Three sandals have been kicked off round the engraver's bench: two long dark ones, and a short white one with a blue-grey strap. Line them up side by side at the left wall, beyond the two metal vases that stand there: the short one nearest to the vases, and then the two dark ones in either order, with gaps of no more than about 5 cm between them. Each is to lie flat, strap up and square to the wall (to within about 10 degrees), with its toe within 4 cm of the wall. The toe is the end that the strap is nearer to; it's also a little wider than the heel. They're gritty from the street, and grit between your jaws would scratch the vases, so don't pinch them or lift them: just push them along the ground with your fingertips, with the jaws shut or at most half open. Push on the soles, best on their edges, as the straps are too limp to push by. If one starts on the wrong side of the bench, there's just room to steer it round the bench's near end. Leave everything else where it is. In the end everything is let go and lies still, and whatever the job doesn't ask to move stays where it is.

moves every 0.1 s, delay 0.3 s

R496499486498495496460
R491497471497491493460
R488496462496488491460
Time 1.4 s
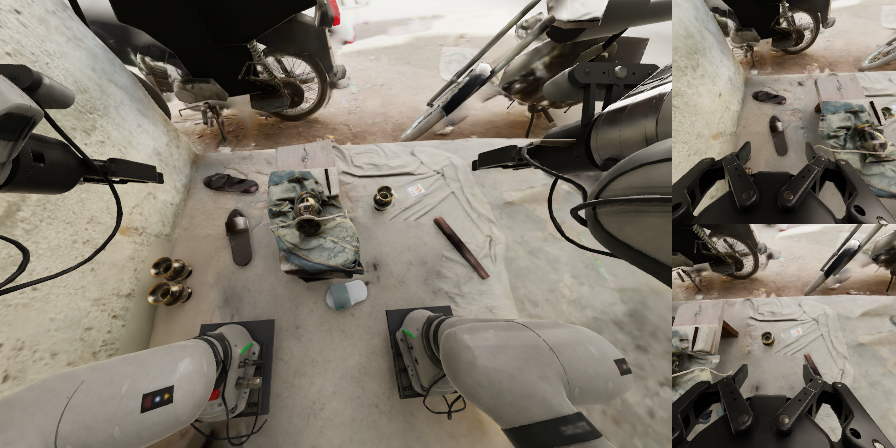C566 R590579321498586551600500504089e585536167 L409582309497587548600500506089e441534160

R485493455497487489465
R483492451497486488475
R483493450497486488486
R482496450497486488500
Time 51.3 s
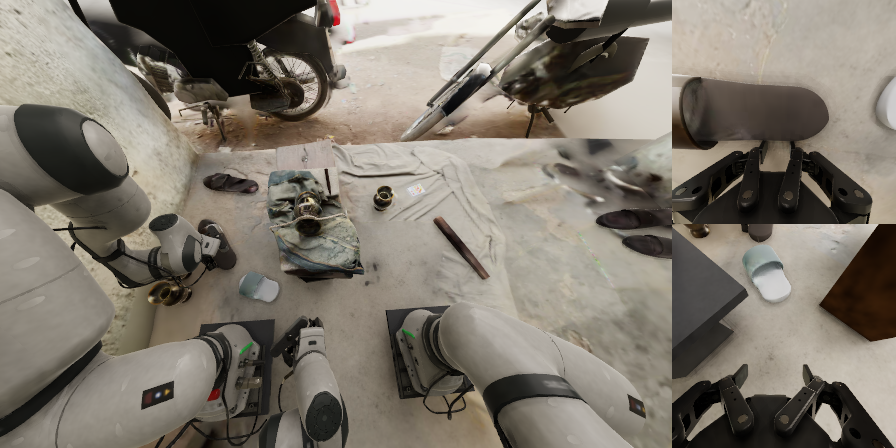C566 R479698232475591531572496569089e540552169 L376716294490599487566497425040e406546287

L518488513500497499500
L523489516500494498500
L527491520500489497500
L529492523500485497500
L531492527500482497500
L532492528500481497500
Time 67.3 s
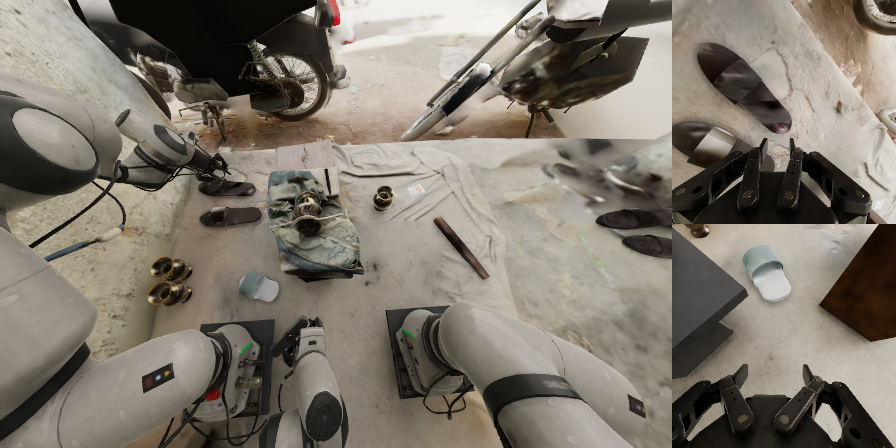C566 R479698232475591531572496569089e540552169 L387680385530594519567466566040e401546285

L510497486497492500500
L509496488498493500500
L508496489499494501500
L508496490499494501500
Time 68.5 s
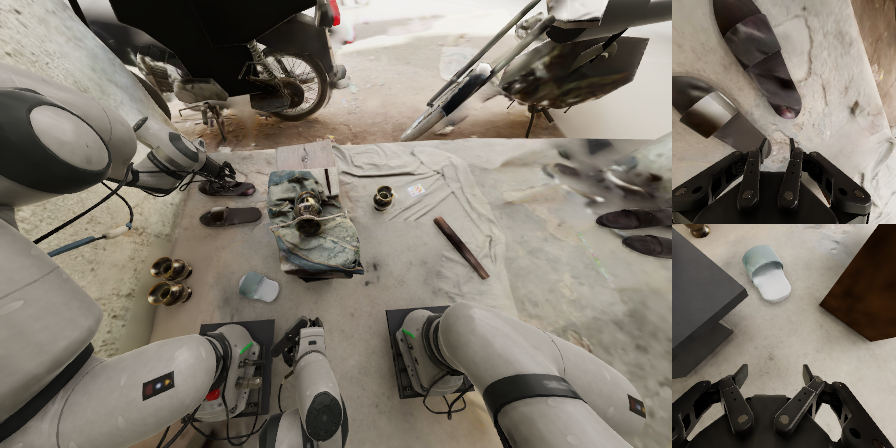C566 R479698232475591531572496569089e540552169 L395685377530595511554474580040e406544286

L501491497502499501500
L500492497502499501500
L501492497502499501500
L501492497502499501500
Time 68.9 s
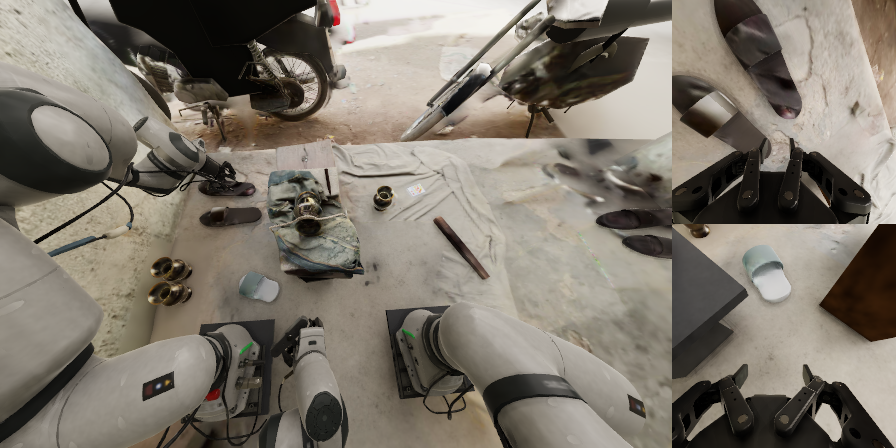C566 R479698232475591531572496569089e540552169 L395685377529595511553474581040e406544286

L501492497
L501492497
L501492497
L501492497
L500494498
L499497499
hold
L498502500
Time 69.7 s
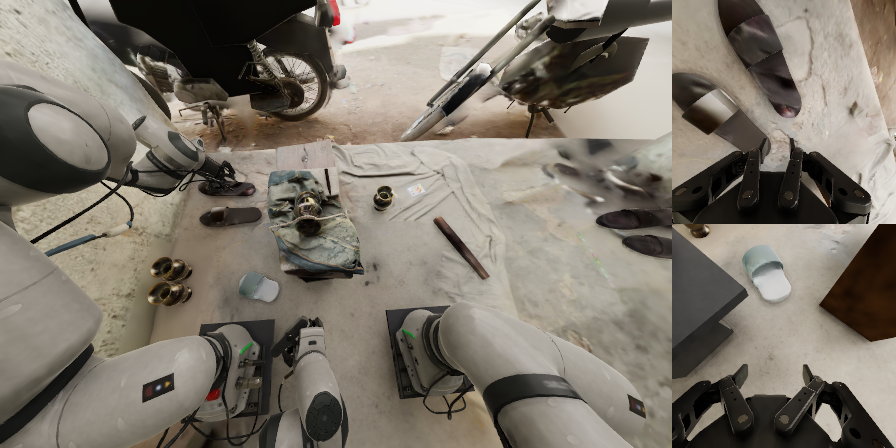C566 R479698232475591531572496569089e540552169 L396683376529595512552474581040e407542285

L498502501
L499502501
L499501502
L499500502
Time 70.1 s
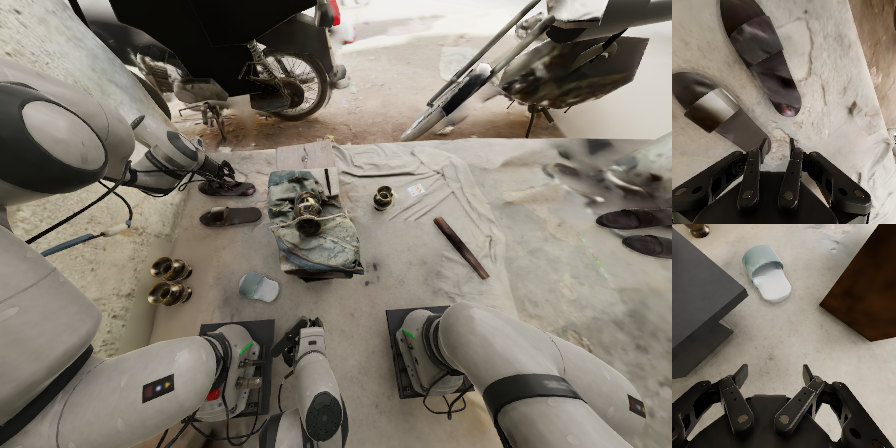C566 R479698232475591531572496569089e540552169 L396682375529595512552474581040e408541285

L499500502
L499500502
L499501502
L493505511505507504500
L487510519508514506500
L483514525509519508500
L480520531510522509500
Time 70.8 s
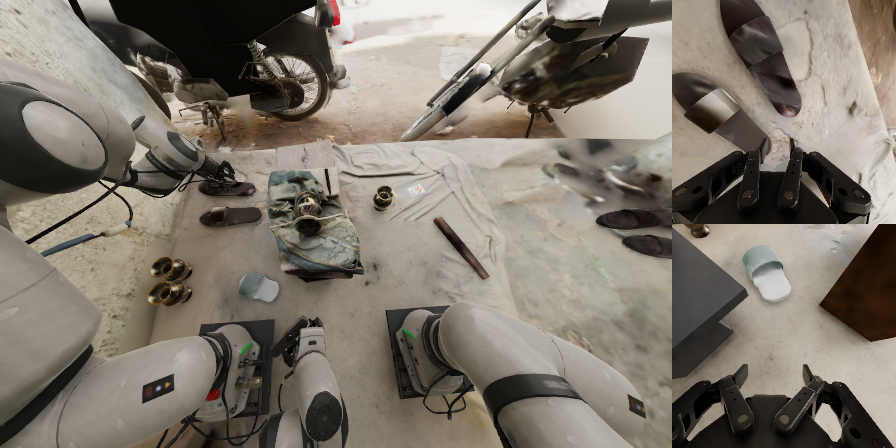C566 R479698232475591531572496569089e540552169 L395682376528595513553473581040e408541285

L478524536510523509500
L477526539510523509500
L477526540510523509500
L476526541510523509500
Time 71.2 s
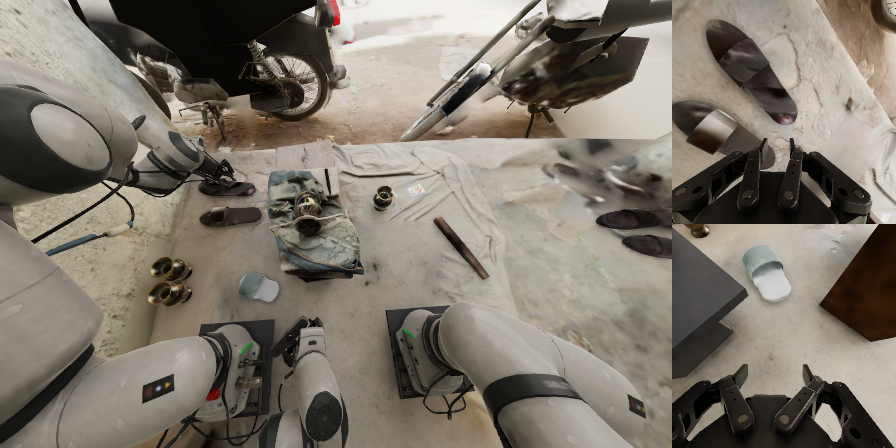C566 R479698232475591531572496569089e540552169 L391683380524596517568471568040e407543286

L477525541511523509500
L477525541511523509500
L477525540511523509500
L477524540511523509500
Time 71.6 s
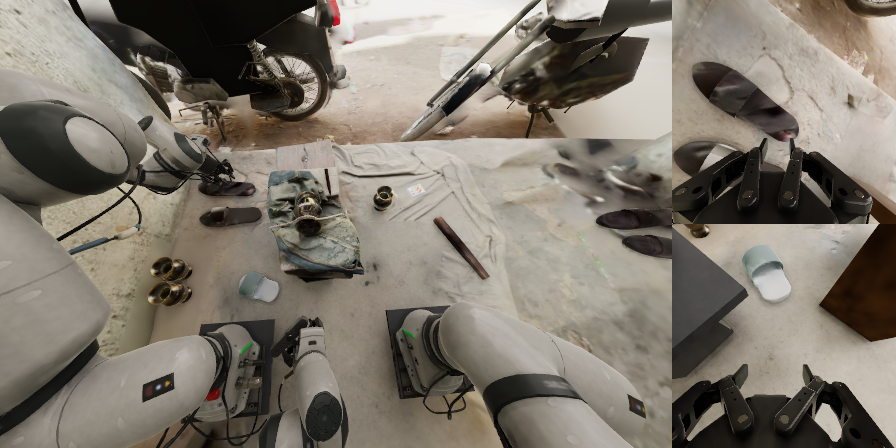C566 R479698232475591531572496569089e540552169 L386688388518596521584474548040e405550289

L478523539511523509500
L478523539511523509500
L478523539511523509500
L477523538511522509500
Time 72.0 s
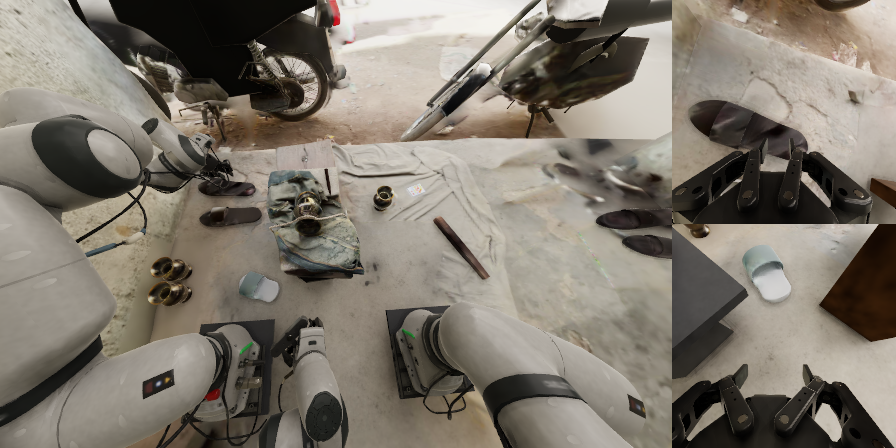C566 R479698232475591531572496569089e540552169 L380692397514595527595479524040e402558292

L478522536511520508500
L479521534510519508500
L485530534508513505500
L490539535505507503500
